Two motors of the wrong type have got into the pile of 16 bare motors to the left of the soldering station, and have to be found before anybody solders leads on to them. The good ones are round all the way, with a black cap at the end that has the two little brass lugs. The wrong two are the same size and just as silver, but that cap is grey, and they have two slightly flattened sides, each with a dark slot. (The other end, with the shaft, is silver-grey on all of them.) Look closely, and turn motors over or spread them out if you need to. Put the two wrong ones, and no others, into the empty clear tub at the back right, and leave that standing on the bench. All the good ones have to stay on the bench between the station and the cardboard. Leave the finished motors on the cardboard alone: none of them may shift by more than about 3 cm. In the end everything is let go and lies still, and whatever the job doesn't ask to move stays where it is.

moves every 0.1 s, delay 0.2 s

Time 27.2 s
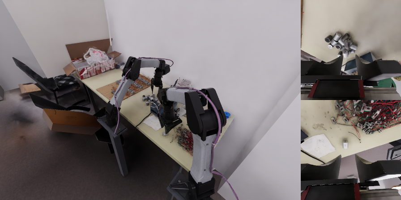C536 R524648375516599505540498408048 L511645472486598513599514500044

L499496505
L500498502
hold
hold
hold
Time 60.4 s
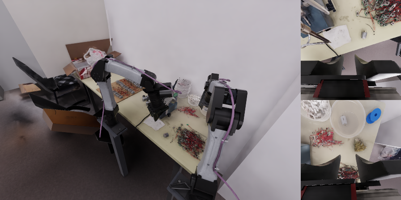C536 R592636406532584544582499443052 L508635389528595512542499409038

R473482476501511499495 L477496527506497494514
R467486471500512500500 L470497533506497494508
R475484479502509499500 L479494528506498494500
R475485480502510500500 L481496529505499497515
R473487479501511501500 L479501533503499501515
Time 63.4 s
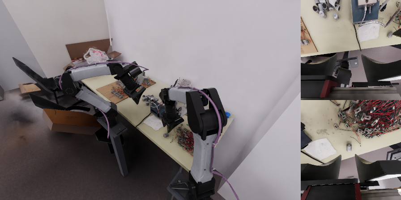C536 R527648377518598507540499408047 L476622417537589528561500420087

R493499494
R495499495
R496499495
R496499495
R496498495
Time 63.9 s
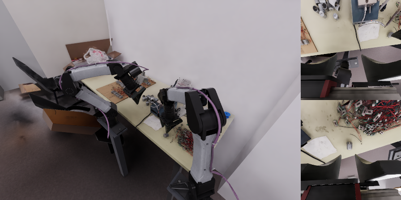C536 R525648377517598506539499408047 L476622417537589528561500420087

R497498496
R499498497
R499498499
hold
hold
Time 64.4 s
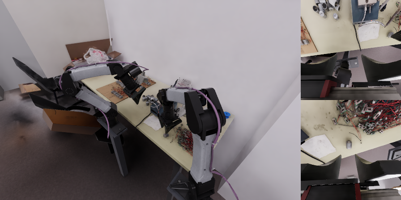C536 R524648376517598506540499408047 L476622417537589528561500420087

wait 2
R504507497500503501500
R507515494500505501500
R508522495500505501500
R506519501502504501500
R506514504502503501500
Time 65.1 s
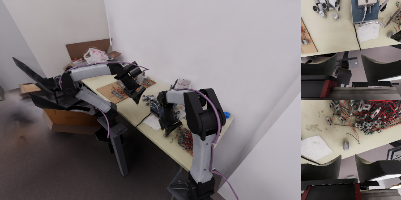C536 R524652373517598503539496408047 L476622417537589528561500420087

R507513504
R507513504
R506513504
R506514503
R506514503
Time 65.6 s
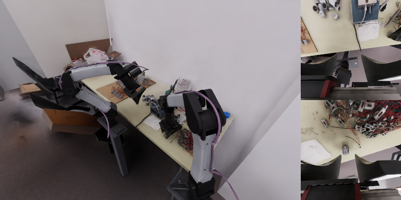C536 R525657373516599505537498407047 L476622417537589528561500420087

R506512502
R505509505
R504506507
R504505508
R503502509
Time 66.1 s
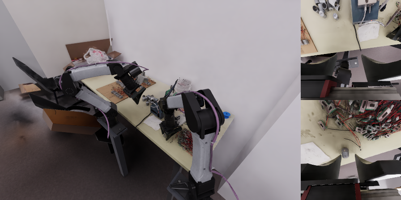C536 R525660373517599504537497407047 L476622417537589528561500420087

R503501509
R503500509
R503500509
R503500509
R502500508
R500499507
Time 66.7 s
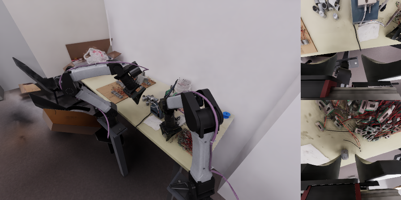C536 R526661373517599502536496407047 L476622417537589528560500420087

R500498506
R500498504
R500499502
hold
hold
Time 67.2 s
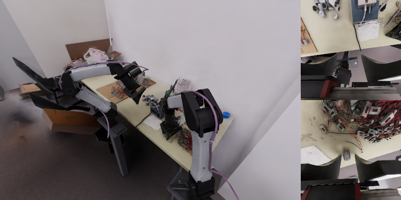C536 R526661375516599503536497407047 L476622417537589528560500420087

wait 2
R500500500500500500460
R500500500500500500460
R500500500500500500473
R500500500500500500478
R500500500500500500478
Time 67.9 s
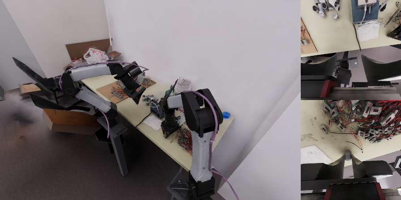C536 R526661375516599504536498407023 L476622417537589528560500420087

R500500500500500500478
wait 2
R499494499
R498487499
R501476498501500499490
R503467497501500498490
R512457497504499496490
R520448500507499494490
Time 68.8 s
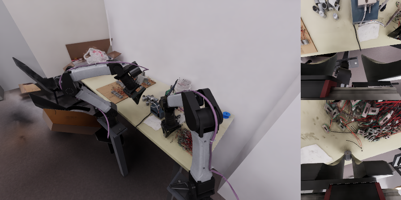C536 R526659375517599502536496407023 L476622417537589528560500420087

R518459501508499494490
R514475503507500495490
R508488499503500496490
R506492498501500497490
R506492498501500497490
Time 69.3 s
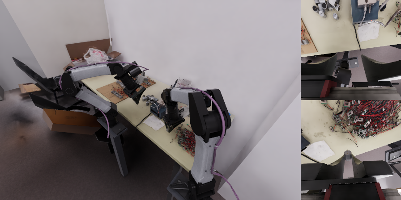C536 R530647375520598506536498407023 L476622417537589528560500420087

R505492499502500497490
R504493500
R503494500
R501495499
R500498499
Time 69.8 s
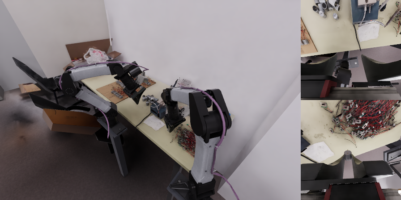C536 R531646374522597506536498407023 L476622417537589528560500420087

hold
hold
hold
R513499506500497499490
R526497513501494498490
R530496516501493497490
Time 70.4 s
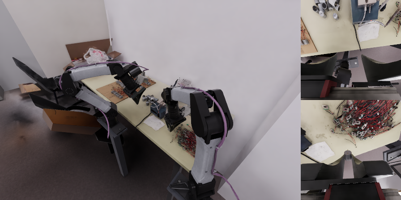C536 R532645375523597507536498407023 L476622417537589528560500420087

R533495519502490496490
R534496522502488495490
R539497523502487495490
R530501518500490496490
R530504517499489496490
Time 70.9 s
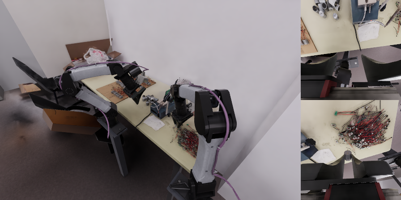C536 R544642380526596512543500410023 L476622417537589528560500420087

R531505520499488495490
R538505523500488495490
R529506518499490496490
R529507518498489496490
R531507521499488496490
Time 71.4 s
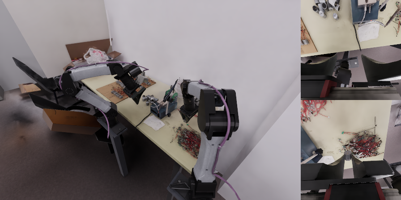C536 R558639388529594519553501415023 L476622417537589528560500420087

R537507526500488496490
R528508518499490497490
R526508519499489497490
R527509523500488498490
R534508528501487498490
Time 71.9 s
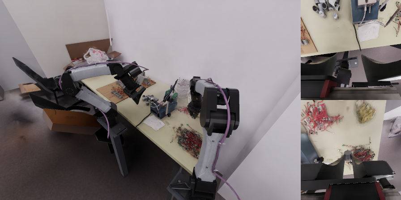C536 R570638395532592524562500421023 L476622417537589528560500420087

R526510521499489499490
R523511522499488499490
R524511527501487500490
R530511531502487500490
R523513522501489501490
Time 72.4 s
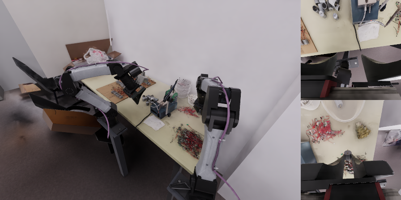C536 R583637403534589531570498429023 L476622417537589528560500420087

R522514524501488500490
R522514529501487500490
R527514535502486500490
R520516526501489501490
R520517526502489501490
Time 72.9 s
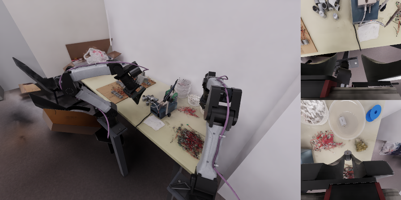C536 R595636412534586538578497437023 L476622417537589528560500420087

R522515531503488501490
R525515535504487501490
R520517527502488502490
R516519522501489502490
R512518521501490502490
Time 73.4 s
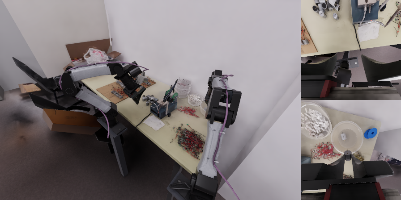C536 R606637423533583545584497445023 L476622417537589528560500420087

R510518519501490503490
R509519516500492503490
R507520513499493504490
R506520512500494504490
R504520511500494503490
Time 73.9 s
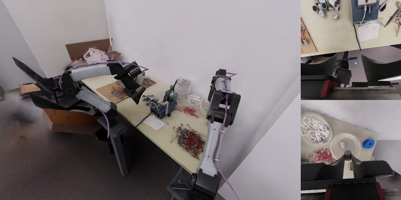C536 R612637429530581550588497452023 L476622417537589528560500420087

R504520510500494503490
R504519510500494504490
R504520510499495504490
R502521508499496504490
R500521506499496504490
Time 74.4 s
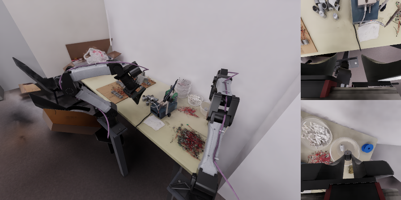C536 R615637432529580553590497456023 L476622417537589528560500420087

R498520504499497504490
R498519504499497504490
R498520503499497504490
R498519504499497504490
R498518503499498504490
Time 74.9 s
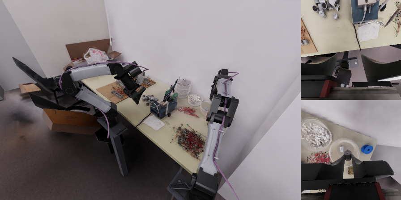C536 R616638433528580553590497457023 L476622417537589528560500420087

R499513502499499503490
R499505501
R500497502
R500494501
R500496500
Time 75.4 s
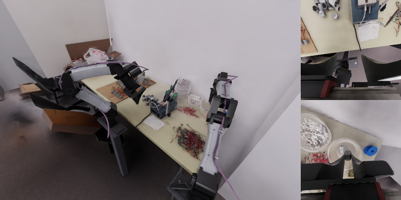C536 R615643434524582552591499459023 L476622417537589528560500420087

R500501498
R500501498
hold
hold
hold
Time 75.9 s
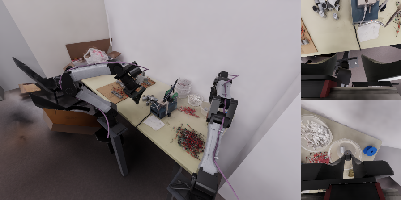C536 R616642434524582553591500459023 L476622417537589528560500420087

hold
R501513500499500500490
R501526500498500501490
R500539499495500502490
R499545496493500503490
R499543498494500502490
R499541498495500502490
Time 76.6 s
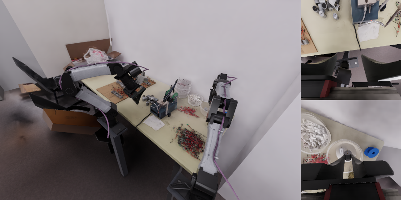C536 R616647434523582552591500459023 L476622417537589528560500420087

R499529497496500502514
R498520496497500501508
R499514497497500501506
R498512496
R499510497
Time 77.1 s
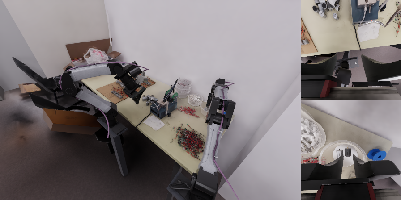C536 R616656435522584549591500459032 L476622417537589528560500420087

R499508499
R499507499
R500505499
hold
R499486501502500499500
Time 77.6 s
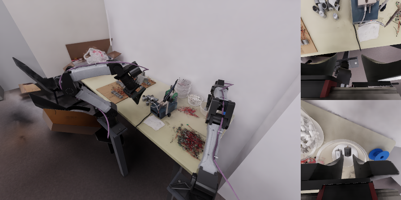C536 R616659434521585548591500459031 L476622417537589528560500420087

R498472503504500498500
R497453504507500497500
R497435507510500496500
R495416506513500494500
R496420508513500494500
R495415505514500494500
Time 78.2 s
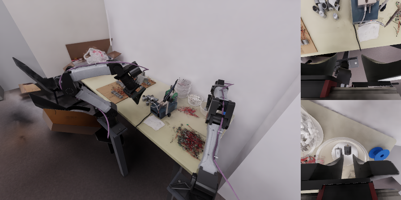C536 R615657433521586547591500459031 L476622417537589528560500420087

R492434496511500496525
R490451489508500497525
R489464486505500498514
R489472487504500499500
R491477489504500499500
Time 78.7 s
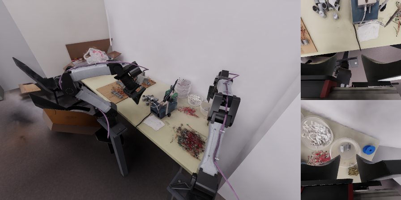C536 R615638432525580555591500459055 L476622417537589528560500420087

R491478490504500499500
R491475491504500498500
R492472492505500498500
R492471492505500498500
R493472494505500498500
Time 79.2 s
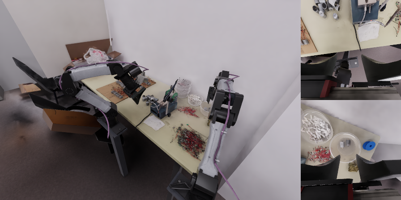C536 R613638428525580554591500459055 L476622417537589528560500420087

R494474497505500498500
R495476499505500498500
R495478499504500498500
R495478499504500498500
R495478499504500498500
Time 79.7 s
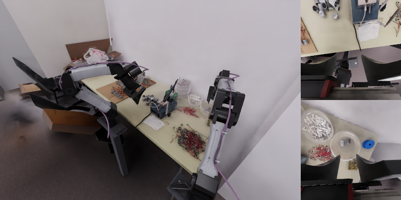C536 R612636426525580555591500459055 L476622417537589528560500420087

R496479499504500499500
R497484500503500499500
R498494500
R498502501
R498506500
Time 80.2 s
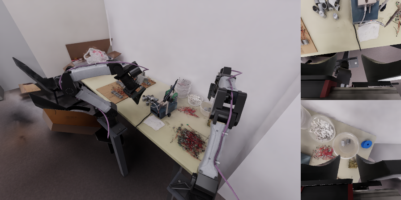C536 R612629426526577558591500459055 L476622417537589528560500420087

R498505500
R498505500
R499505500
R500504500
R501504500
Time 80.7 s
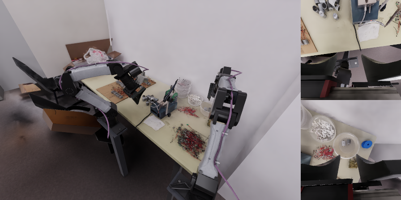C536 R611630426526577558591500459055 L476622417537589528560500420087

R500503500
R501503500
R501503500
R500503500
R500503500
R501503500
R500503500
R500503500
R501503500
R500503500
R500503500
R500503500
R500502500
R500502500
R501502500
R500502500
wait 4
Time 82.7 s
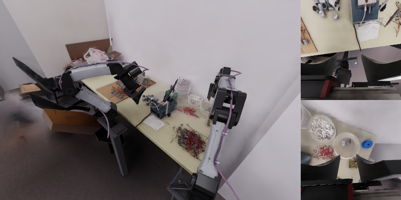C536 R611630426526577558591500459055 L476622417537589528560500420087

done
